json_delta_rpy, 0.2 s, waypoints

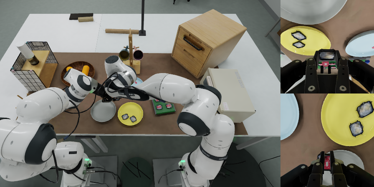R 389 110 136, -1 -2 -100, -100 -3 1, 13. L 391 151 118, 2 -64 -77, 100 2 0, 37. Camera -156 -12 1037, 53 -2 -85, -1 -100 2

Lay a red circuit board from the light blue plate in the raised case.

{"right": {"position": {"x": 2.5, "y": 5.8, "z": -9.8}, "rotation": {"roll": 0.5, "pitch": -0.6, "yaw": -0.4}, "grip": 0.00}, "left": {"grip": 0.00}}
